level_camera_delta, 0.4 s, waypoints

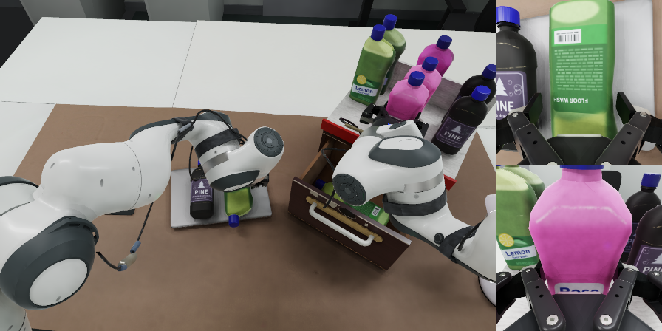R 369 587 607, 57 20 80, 82 -4 -57, 73. L -41 860 572, -23 93 30, 97 22 6, 88. Camera 924, -1 80 60, 100 1 0

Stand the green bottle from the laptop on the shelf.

R503516495501503500478 L493518501503499488500
